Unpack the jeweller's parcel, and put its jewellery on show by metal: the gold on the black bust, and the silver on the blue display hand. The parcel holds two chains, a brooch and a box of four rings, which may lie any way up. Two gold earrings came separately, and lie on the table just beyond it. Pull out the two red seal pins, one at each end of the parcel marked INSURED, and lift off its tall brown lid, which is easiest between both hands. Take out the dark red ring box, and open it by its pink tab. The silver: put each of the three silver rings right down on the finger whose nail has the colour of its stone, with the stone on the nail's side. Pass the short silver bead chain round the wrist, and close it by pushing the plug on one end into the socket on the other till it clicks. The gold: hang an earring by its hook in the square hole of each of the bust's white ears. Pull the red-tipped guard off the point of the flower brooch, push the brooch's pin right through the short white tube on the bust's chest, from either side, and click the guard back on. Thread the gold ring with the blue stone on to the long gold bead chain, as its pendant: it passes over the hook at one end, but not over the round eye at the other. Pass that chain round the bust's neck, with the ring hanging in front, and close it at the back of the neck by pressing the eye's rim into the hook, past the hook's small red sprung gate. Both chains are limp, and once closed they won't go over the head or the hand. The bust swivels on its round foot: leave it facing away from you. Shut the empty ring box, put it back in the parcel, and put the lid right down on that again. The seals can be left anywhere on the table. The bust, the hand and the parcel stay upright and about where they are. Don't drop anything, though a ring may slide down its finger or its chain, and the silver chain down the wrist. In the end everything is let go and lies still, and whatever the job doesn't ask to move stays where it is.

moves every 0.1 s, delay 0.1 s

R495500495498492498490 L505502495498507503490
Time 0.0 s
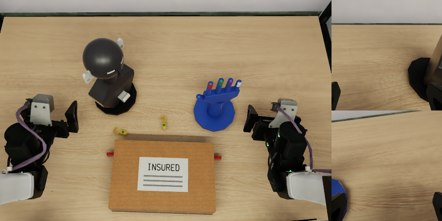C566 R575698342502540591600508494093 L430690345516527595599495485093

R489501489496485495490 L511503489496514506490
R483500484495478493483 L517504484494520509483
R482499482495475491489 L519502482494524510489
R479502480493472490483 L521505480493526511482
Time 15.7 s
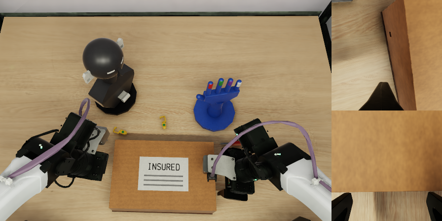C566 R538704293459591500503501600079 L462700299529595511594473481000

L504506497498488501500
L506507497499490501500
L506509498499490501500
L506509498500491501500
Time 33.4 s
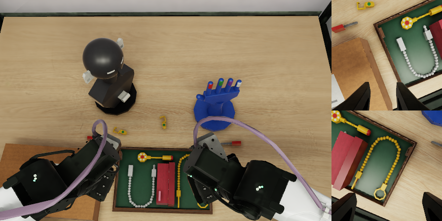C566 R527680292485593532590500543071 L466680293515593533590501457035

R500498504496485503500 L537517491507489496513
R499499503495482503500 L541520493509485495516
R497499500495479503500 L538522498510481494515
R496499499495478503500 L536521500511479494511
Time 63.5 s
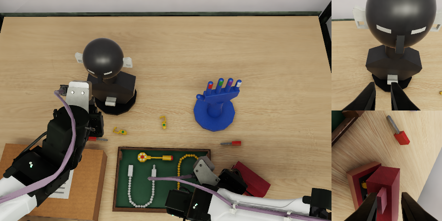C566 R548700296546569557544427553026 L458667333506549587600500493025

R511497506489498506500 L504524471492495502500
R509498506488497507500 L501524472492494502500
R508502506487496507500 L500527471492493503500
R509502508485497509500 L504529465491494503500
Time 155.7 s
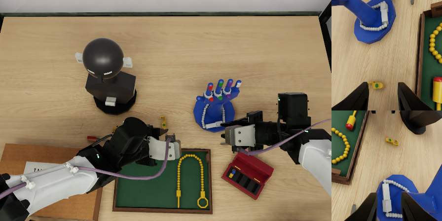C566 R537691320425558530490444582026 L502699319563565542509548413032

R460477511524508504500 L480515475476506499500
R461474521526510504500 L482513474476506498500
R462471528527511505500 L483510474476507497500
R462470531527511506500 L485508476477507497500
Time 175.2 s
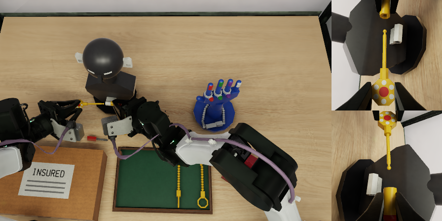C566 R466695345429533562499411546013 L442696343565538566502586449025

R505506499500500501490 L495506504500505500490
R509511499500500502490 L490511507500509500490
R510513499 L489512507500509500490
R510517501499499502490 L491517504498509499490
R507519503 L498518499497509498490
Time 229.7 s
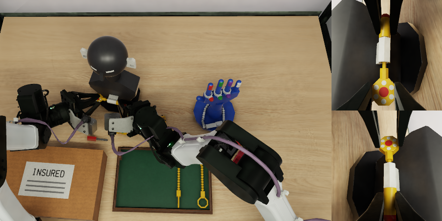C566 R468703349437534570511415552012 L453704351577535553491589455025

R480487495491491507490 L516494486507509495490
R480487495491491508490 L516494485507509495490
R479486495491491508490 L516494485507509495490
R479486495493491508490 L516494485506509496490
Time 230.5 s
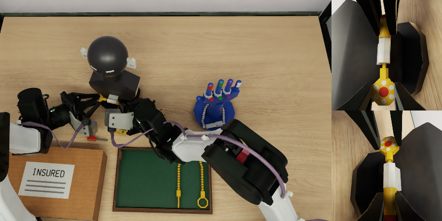C566 R468703349437540566514422561012 L453704352578530555493591460025

R479486495499491506490 L516494485503509497490
R479486495499491506490 L516494485503509497490
R479486495499491506490 L516494485503509497490
R491494499499496503490 L508497493502505498490
R502502502500501500490 L500500500500500500490
R502501502500501500514
R501501501500501500512
R501501501500501500511
R501498505
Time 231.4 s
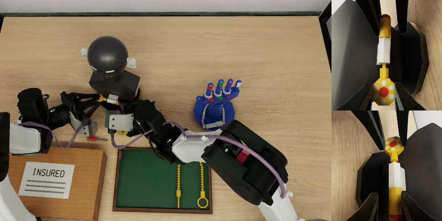C566 R468704348436541565512422562024 L453704352578530555493591460025

R501498505
R501497505
R501498505
R501498505
R511491495
R520484485
R520485484
R524483481497503500500 L502500498497497501490
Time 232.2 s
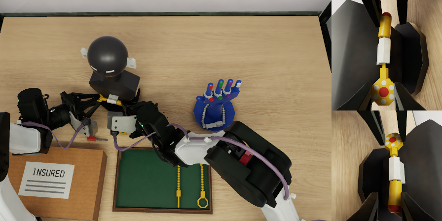C566 R472703346437542566513422562024 L453704352578530555493591460025

R526483481495505500500 L503500497493494501490
R526484486495506500500 L502500497493494501490
R532483488492510499500 L502501495490491502490
R535485490489513498500 L500501494489489502490
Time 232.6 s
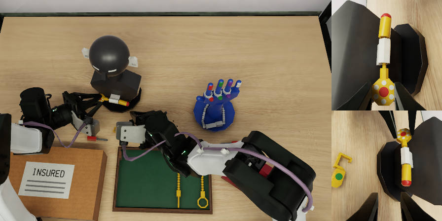C566 R479700337439547563511426567024 L455704351577533555494590456025

R532494492490513497500 L498501494491490502490
R537498489487514496500 L498501494491488502490
R540501487485515495500 L498502494491487502490
R536504489487513495500 L498502494493488502490
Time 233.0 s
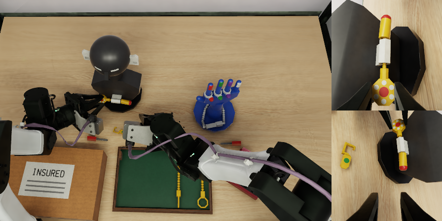C566 R487699332446558562515435574024 L456704350572538558497585448025

R539500488486515495500 L498502494492487502490
R542500487486516494500 L498502493492486502490
R538503490488514494500 L497502494493487502490
R542503487486515493500 L498503493493486502490
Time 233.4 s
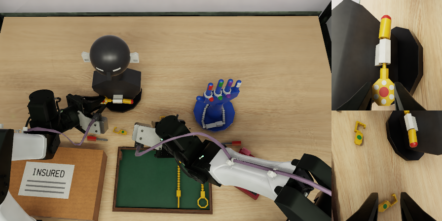C566 R495698327454567559520443580024 L458704349567542561500582443025

R545504486485516493500 L498503493494485501490
R539505489487514493500 L497503494496487502490
R542503487486515493500 L497503493496486501490
R547504486485516492500 L497503493496485501490
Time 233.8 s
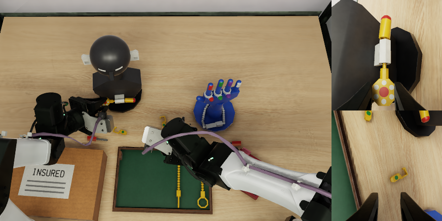C566 R504698321463577552525454585024 L459704348561546565507579439025

R541504490487515493500 L496503493497487502490
R543501488486515493500 L497503493497485502490
R544501485485516493500 L497503493498484502490
R537500489487513494500 L496503493498486502490
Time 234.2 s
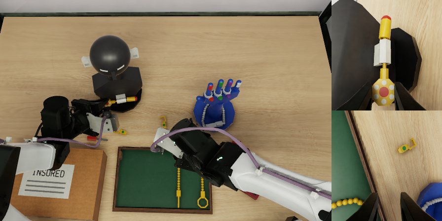C566 R514700316475586544532464588024 L461704347553548570515576437025

R539497487486514495500 L496503493499485502490
R540496485485515495500 L496504493499485502490
R533495489488513496500 L495503493500487502490
R535494486486513495500 L493503494500490503490
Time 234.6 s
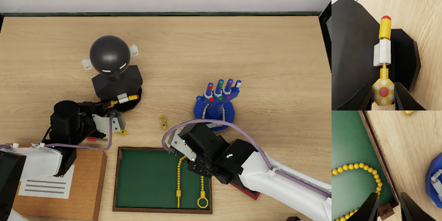C566 R525700310485593534540474588024 L463703347545549575523575438025

R537495483485514495500 L491503494500494503490
R532495487487512496500 L490503495500496503490
R534495485487512495500 L490503495500497503490
R532495485487511495500 L490503495501497504490
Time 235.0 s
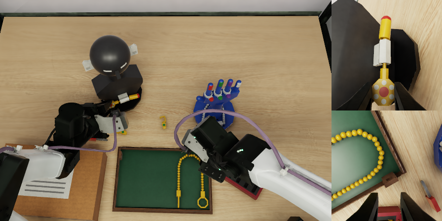C566 R533700306491597524547483586024 L464704347543549576525575438025

R531495486487511495500 L490503495501497504490
R524495490490509496500 L492503496501498504490
R521495491492508497500 L494503498500499503490
R518494493493507498500 L495503500
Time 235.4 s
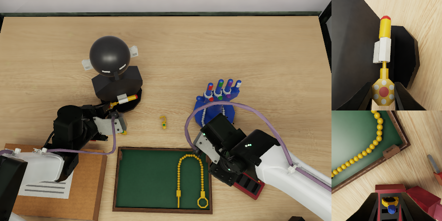C566 R540700302497599514554490584024 L462703345541549577525575439025

R518494494494507498500 L496503500
R517494495494507498500 L496503500
R515495496495506498500 L496503500
R514495496495505498500 L496503500
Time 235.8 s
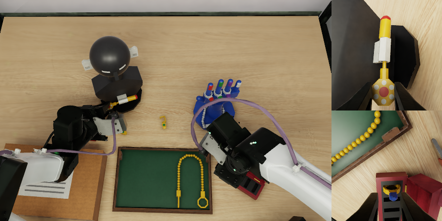C566 R544700299499600508558494582024 L462703345541549577524576439025

R514495497496505498500 L497503500
R513494497496505498500 L498503499
R512494498497504498500 L498503499
R509495499497504498500 L498503499
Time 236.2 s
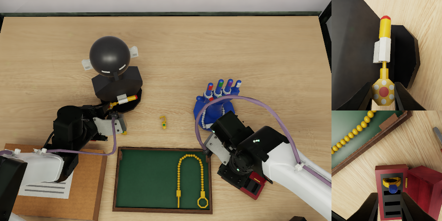C566 R547700298501600505560496580024 L462703345541549577524576440025

R507495501498503499500 L499503499
R506495502499503499500 L499503499
R505495503 L499503499
R505495503 L499503499
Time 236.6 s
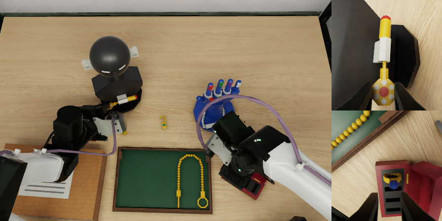C566 R547700297501600503560497580024 L462703345541549577524576440025

R504495503 L499503499
R503497502 L499503499
R502499500 L499503499
L500503499
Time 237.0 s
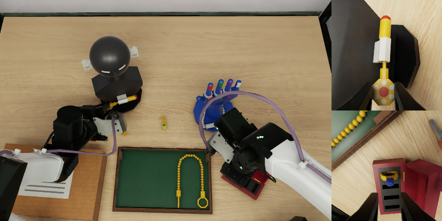C566 R548698298501600503562497578024 L462703345541549577524576440025

L499502499
L500503499
L500503499
L499502499
L500502499
L500502499
L500502499
L500502499
hold
L500501500
L500500500
L500499500500500500514
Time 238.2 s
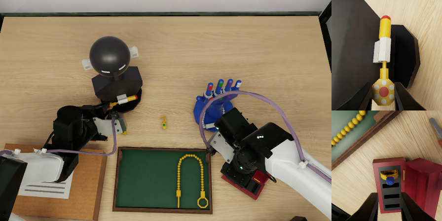C566 R548698298502600503562497578024 L462703345541549577524576440025

L500499500500500500509
L500499500500500500507
L500496502
L500497502
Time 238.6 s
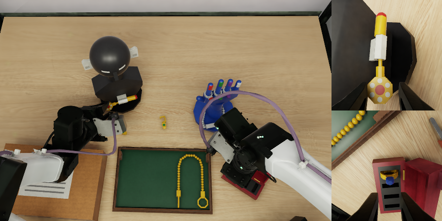C566 R548698298502600503562497578024 L462704345540550576523575438034

L500497502
L500497502
L500497502
L500497502
L496488494
L492478487
L490467482500497498500
L491457483500495496500
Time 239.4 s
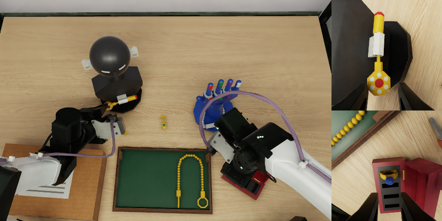C566 R548698298502600503562497578024 L460703339539554574522573435034

L496461495499489491500
L500474500496484488500
L505488505492480485500
L507490508492478484500
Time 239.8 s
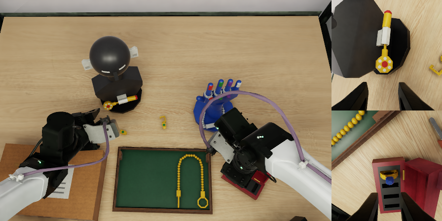C566 R548698298502600503562497578024 L458698335534557574531568434034

L507481514495475482500
L507477518497474481500
L508476519498474480500
L508478518497473480500
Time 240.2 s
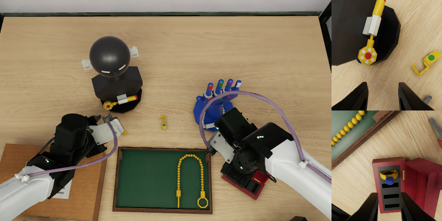C566 R548698298502600503562497578024 L459701332525566571550554433034

L509479517497473480495
L510480517497473480495
L511480517497474480500
L510482517497474480500
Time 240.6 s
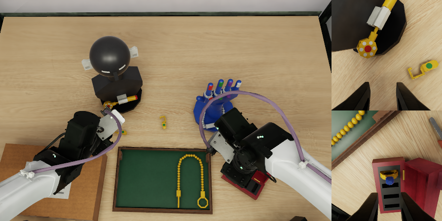C566 R548698298502600503562497578024 L459701332516571568570541441029

L511482516497474480500
L512482516497473480500
L513483515496474480500
L513483515496473480500
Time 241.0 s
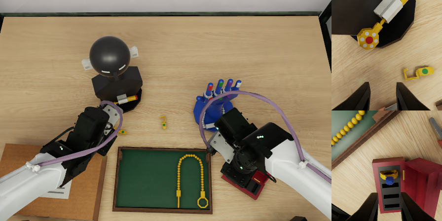C566 R548698298502600503562497578024 L460702331508578562587524458029

L513484515496474480500
L513485514496474480500
L514486514496474480500
L515487514496474480500
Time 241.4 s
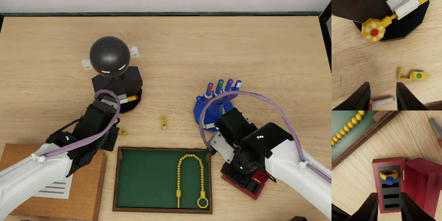C566 R548698298502600503562497578024 L461702331503584554597510479029

L517487514496475480500
L518488513496475480500
L519488513495476479500
L520489513495476479500
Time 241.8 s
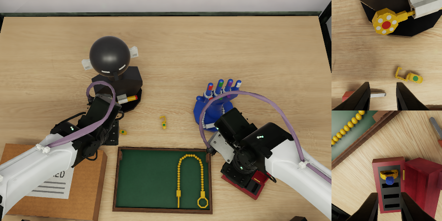C566 R548698298502600503562497578024 L461703330501589546600498502029

L520490513494476479500
L520490513494476479500
L519490513494476479500
L518491514494475479500
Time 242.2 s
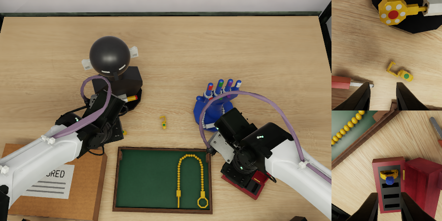C566 R548698298502600503562497578024 L464704329503593536596488524029

L517491514494475479500
L518491515494475479500
L518491515494475479500
L518491516494475479500
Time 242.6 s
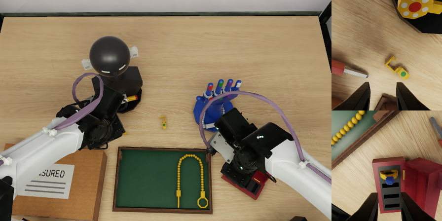C566 R548698298502600503562497578024 L464705328506596528588482544029

L518491516494475480500
L519492516494475480500
L519491516494475480500
L519491516494475480500
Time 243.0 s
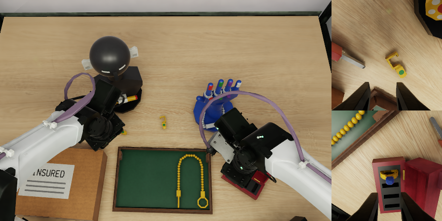C566 R548698298502600503562497578024 L465706327513597518570478568029

L519491517494475479500
L519491517494475479500
L520491517493475479500
L520491517493476479500
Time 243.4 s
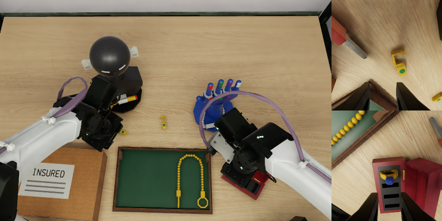C566 R548698298502600503562497578024 L466707326522597511549479585029

L520492518493476479500
L520492518494476480500
L518491519498482483500
L517490520501488487500
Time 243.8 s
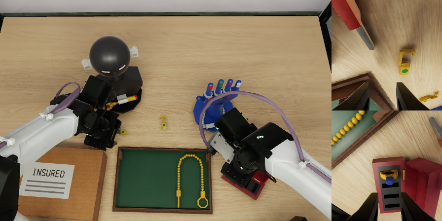C566 R548698298502600503562497578024 L468708325531595506527485595029

L514491519504494490500
L512492519505496492500
L511492519506498493500
L511492519506498493500
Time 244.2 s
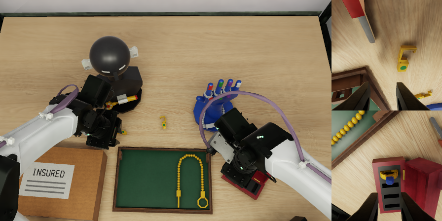C566 R548698298502600503562497578024 L469708326533594506522486596029

L510493518506499494500
L508493516505499495500
L506494512504500497500
L504494509504500498500
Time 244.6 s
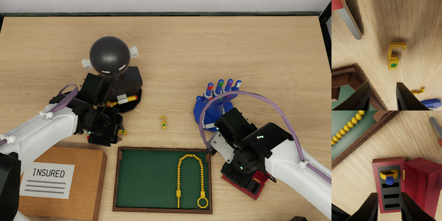C566 R548698298502600503562497578024 L471707328537592509520483596029

L502496505
L500498501
hold
hold
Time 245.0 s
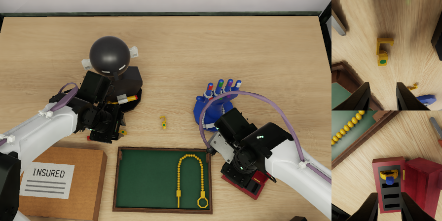C566 R548698298502600503562497578024 L472706330539591511520480596029

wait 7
L497505500499506501500
L495510501498511502500
L496510501498511502500
L498513502498510502500
L500515499497508502500
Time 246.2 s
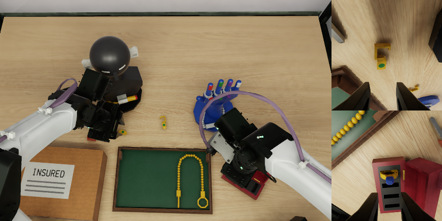C566 R548698298502600503562497578024 L470707331538592510525480595029

L500516499497507501500
L501516501497505501500
L501515501498504501500
L502514502498503500500
